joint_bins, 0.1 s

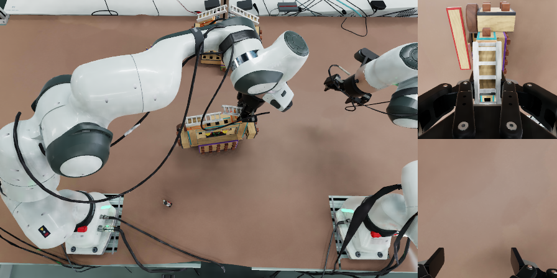R joints -92 66 109 -152 -75 112 95, 419 -410 201, 25 5 -97, -49 -86 -17, 88. L joints -46 32 -22 -77 15 92 12, 313 -38 259, -4 25 -97, -99 -15 0, 32. Camera -49 58 1044, 33 1 -95, 1 -100 -1

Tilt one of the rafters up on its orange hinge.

128 128 128 128 128 128 128 255 129 127 128 127 127 130 128 147
